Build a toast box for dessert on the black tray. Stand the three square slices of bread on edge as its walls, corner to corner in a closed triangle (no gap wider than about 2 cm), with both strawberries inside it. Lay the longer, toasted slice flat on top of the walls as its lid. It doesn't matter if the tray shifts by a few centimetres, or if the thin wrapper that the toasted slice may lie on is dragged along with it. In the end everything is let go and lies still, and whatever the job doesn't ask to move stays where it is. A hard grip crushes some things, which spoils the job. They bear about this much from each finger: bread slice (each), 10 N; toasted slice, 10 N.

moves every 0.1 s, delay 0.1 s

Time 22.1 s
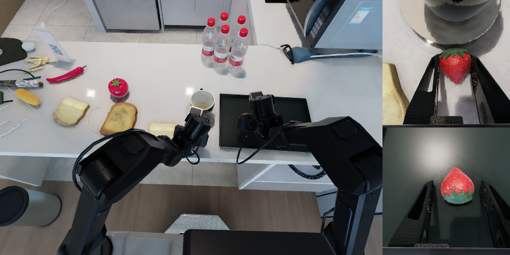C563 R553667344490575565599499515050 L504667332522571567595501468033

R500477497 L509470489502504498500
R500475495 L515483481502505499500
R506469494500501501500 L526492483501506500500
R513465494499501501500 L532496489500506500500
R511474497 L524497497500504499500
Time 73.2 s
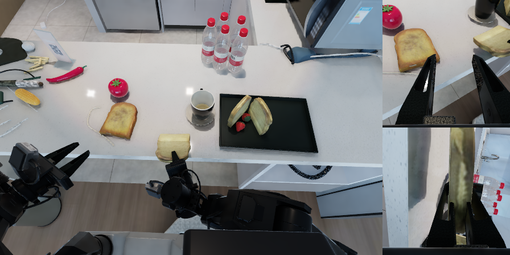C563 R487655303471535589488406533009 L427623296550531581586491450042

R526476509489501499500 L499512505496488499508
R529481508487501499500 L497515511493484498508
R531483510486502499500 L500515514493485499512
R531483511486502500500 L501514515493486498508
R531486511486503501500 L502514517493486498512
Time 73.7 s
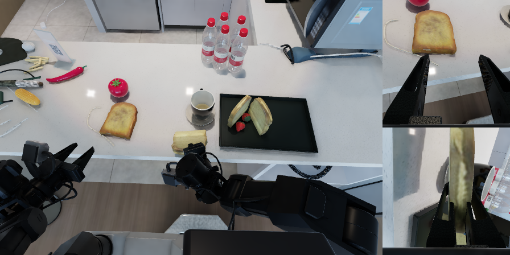C563 R501647306473557578484418555009 L423630301526541588596484479057

R532488511486504501500 L502515518492486497508
R532490511485504501500 L503516518492486496512
R533491511485504502500 L502516519491486497508
R533491512485505502500 L501515520491486497510
R533492511485505503500 L501514521491486496506
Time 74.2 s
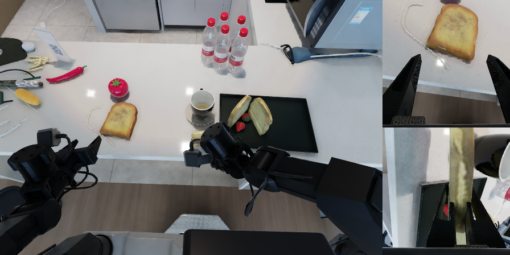C563 R518643310475578558489438578009 L421636310498552585596479516077

R532493512485506503500 L501516521490485496500
R533494512485507503500 L501516521490485497500
R533495512484507504500 L501515522490485497500
R533498512484507504500 L500515522490484497500
R533501512484508505500 L500515523490484497500
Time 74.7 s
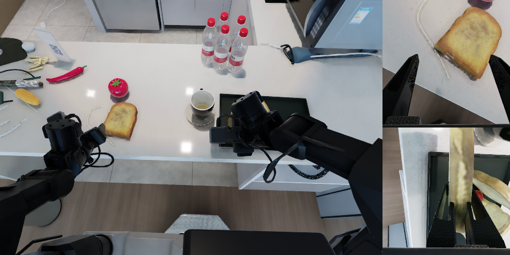C563 R532640313474589538499460592009 L419642318478564574586477545079

R533505512484508504500 L500515523490485497500
R532509513484508504500 L499514523490484498500
R530511514484509505500 L499514523490484498500
R522518516484509506500 L500514524490484497500
R515524518484509506500 L499513524490483497500
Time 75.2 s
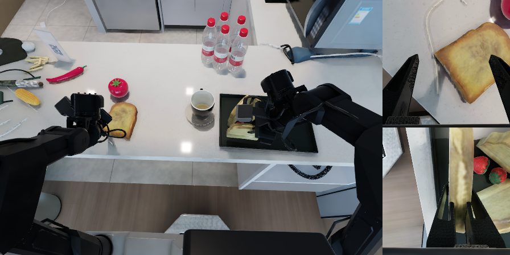C563 R547642317467593516514488598009 L417646328462575554567482572079

R507518513490506503500 L499514524490483498500
R503509506496503500500 L499514524490484498500
L501513516493491499500
L500513514494492499500
L500512511493490498500
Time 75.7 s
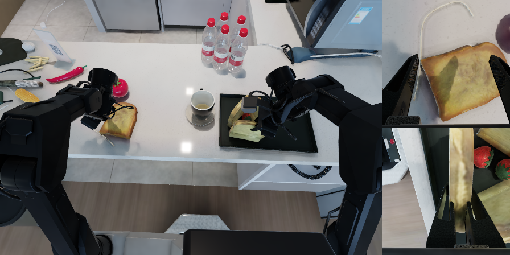C563 R550647321465593507521500598009 L416650337453583531543491590079

L499510515495490499500
L499510509496494500500
L500512505496495500500
L500511502496494499500
L500511503496494499500
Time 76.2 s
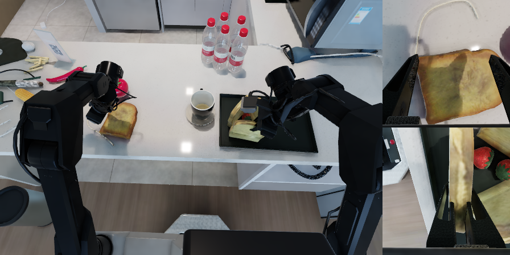C563 R550647321464593507521500598009 L416653341451585520531496595079

L501511503496494499500
L501511503496494499500
L501511502497495499500
L501508502498497500500
L500505500
